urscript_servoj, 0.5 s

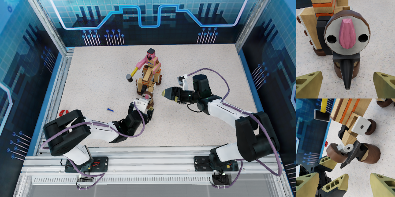R joints 18 81 38 8 -45 37, 299 -82 147, 32 86 -40, 27 -49 -83, 64. L joints -60 91 27 36 -34 -15, 271 31 87, 85 -34 -40, -38 -92 -2, 64. Camera -165 -2 933, 49 1 -87, -1 -100 -2
servoj([0.3074, 1.4083, 0.6595, 0.1383, -0.7832, 0.6539]) # right
rq_move(79) # right
servoj([-1.0497, 1.5893, 0.4674, 0.6306, -0.5925, -0.2596]) # left
rq_move(81) # left

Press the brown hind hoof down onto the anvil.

servoj([-1.0148, 1.4350, 0.7980, -0.1041, -0.4903, -0.4148]) # left
rq_move(79) # left
